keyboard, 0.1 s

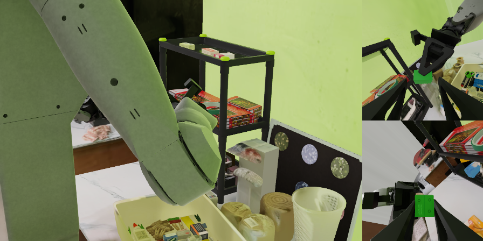R -53 414 1250, -39 21 90, 71 69 14, 34. L -90 414 1265, 93 -11 -36, -28 45 -85, 58. Camera 743, 0 34 94, 100 0 0

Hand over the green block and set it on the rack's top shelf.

R> x11 L> d3 r1 s1 x1
